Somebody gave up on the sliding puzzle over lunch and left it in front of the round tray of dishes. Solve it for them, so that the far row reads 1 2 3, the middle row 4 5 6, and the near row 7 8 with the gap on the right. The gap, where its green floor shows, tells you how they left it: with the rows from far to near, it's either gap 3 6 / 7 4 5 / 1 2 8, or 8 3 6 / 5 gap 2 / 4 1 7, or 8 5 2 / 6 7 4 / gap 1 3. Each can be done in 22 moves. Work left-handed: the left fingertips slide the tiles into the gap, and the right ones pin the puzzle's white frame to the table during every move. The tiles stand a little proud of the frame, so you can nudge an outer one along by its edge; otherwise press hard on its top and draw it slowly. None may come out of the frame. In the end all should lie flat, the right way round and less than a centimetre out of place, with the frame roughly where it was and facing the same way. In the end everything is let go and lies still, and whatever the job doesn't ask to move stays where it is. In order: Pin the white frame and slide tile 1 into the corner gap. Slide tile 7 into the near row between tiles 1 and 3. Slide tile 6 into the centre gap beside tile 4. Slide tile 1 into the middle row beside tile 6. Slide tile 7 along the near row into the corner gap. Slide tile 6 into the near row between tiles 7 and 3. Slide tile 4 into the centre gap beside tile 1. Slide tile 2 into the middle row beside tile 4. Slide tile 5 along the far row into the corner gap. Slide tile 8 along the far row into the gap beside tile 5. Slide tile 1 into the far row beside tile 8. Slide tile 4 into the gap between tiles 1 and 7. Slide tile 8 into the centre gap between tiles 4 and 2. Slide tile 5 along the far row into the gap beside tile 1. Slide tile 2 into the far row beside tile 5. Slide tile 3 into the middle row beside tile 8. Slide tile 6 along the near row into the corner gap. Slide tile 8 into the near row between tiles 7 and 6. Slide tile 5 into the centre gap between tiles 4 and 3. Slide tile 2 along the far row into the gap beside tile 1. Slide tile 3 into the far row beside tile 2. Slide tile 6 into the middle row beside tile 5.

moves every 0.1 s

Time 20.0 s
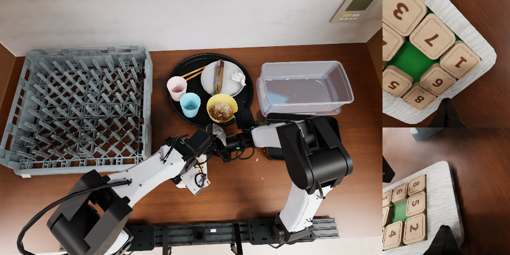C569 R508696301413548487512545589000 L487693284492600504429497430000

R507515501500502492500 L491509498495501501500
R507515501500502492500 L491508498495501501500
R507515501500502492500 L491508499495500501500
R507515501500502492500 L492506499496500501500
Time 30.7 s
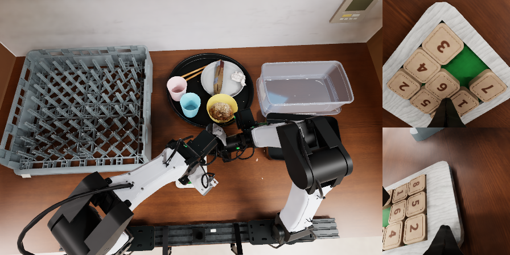C569 R509696301413548487512545589000 L497692285506600506429508430000

R507514501500502492500 L502499509506501500500
R507514501500502492500 L501502506504501501500
R507514501500502492500 L499505504502501502500
R507514501500502492500 L498508502501500503500
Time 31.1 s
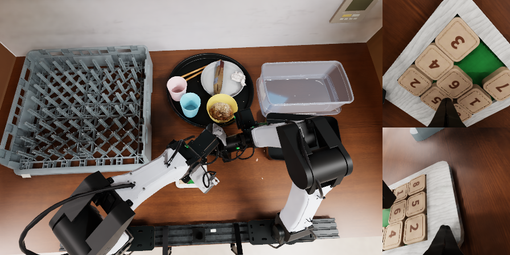C569 R509696301413548487512545589000 L498693287506599511429511430000

R507514501500502492500 L498509502
R507514501500502492500 L499509502501500502500
R507514501500502492500 L498507502
R507514501500502492500 L498505500
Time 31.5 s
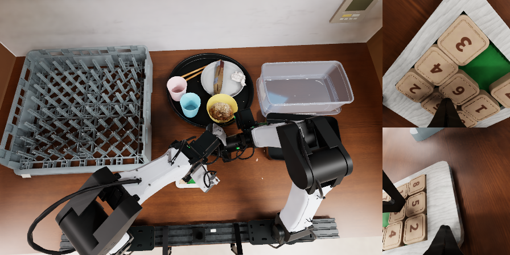C569 R509696301413548487512545589000 L498695288504599512429511431000

R507514501500502492500 L497503499
R507514501500502492500 L498502499
R507514501500502492500 L498501499
R507514501500502492500 L498501499
R507514501500502492500 L498501499
R507514501500502492500 L498501499
R507514501500502492500
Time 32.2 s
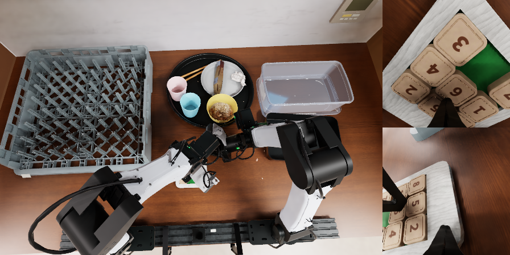C569 R509696301413548487512545589000 L498696288504599511429511431000

R507514501500502492500
R507515501500502492500
R507514501500502492500
R507514501500502492500
R507514501500502492500
R507514501500502492500 L496510497497500503500
R507514501500502492500 L493521494495500506500
R507514501500502492500 L490520492494500507500
